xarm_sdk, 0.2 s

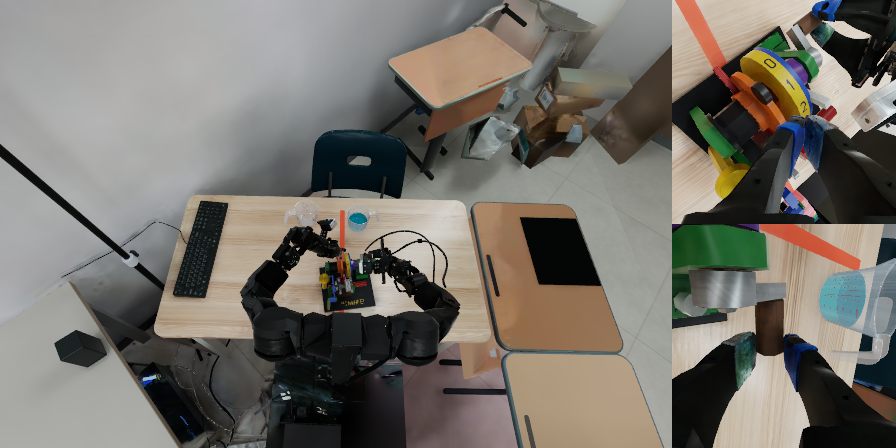R 381 -104 81, 57 44 -69, 74 11 67, 17. L 340 11 173, 9 -62 -78, -35 -75 56, 0. Camera -172 31 1268, 50 0 -87, 3 -100 2
right.set_servo_cartesian([380.8, -103.7, 80.6, 136.1, -15.3, 112.7])
right.set_gripper_position(153)
left.set_servo_cartesian([339.8, 11.0, 172.7, 144.6, -16.5, -13.5])
left.set_gripper_position(0)

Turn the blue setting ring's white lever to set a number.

right.set_servo_cartesian([380.9, -103.9, 80.6, 136.1, -15.2, 112.6])
right.set_gripper_position(0)
left.set_servo_cartesian([338.1, 3.9, 175.5, 140.3, -16.3, -9.1])
